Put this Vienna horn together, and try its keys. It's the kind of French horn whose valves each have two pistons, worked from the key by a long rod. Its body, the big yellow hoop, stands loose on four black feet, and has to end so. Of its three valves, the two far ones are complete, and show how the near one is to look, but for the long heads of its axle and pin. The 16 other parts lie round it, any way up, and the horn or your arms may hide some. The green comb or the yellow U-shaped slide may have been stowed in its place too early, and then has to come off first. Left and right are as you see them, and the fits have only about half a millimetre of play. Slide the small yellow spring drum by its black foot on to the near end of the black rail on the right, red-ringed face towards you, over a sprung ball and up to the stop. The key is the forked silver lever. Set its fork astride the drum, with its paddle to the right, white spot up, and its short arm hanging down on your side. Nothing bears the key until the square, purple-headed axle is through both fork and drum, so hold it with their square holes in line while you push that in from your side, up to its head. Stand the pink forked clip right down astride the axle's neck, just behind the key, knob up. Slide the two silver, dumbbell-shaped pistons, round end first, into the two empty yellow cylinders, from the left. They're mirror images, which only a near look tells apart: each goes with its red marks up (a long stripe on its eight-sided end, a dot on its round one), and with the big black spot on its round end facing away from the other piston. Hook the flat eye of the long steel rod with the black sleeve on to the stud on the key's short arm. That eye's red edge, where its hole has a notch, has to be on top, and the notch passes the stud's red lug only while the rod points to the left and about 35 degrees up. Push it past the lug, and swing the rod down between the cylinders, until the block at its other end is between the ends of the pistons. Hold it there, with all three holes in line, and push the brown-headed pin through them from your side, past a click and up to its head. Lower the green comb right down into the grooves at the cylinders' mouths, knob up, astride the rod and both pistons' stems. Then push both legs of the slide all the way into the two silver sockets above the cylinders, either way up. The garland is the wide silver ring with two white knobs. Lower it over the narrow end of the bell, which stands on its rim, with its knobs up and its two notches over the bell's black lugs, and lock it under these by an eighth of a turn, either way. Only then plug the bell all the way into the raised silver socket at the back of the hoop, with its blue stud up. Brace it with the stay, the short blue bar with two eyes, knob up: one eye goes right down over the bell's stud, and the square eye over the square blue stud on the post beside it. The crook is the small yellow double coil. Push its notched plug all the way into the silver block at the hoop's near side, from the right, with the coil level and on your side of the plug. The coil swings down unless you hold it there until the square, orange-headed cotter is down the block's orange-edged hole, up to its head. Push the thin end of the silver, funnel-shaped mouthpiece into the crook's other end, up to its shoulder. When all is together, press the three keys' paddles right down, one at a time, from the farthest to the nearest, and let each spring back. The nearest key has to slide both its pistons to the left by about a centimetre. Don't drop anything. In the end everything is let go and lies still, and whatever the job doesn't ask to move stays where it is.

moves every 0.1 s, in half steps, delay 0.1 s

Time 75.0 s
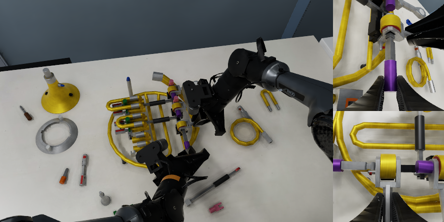C556 R518661347461592493480499598010 L514663327535551579569429515014

L499498504
L499498504
L499498504
L499498504
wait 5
L502498500
L502498502
L499498504
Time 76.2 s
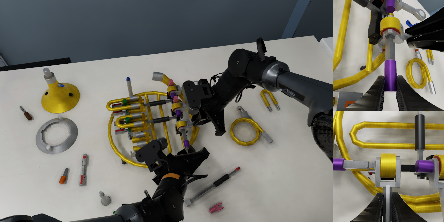C556 R518661347461592493480499598010 L513662327535551579569429515014

L499498506
L499498508
L499498508
L500500502
hold
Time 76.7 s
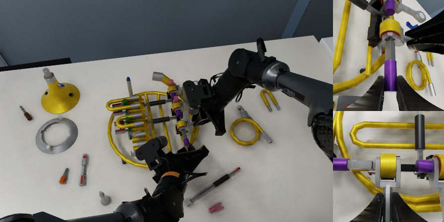C556 R518661347461592493480499598010 L513662328535551579569429515014

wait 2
L502500500500498500490
hold
L499500504
L497500508
L496500512
L498500514
L498500514
L498500512
L499500508
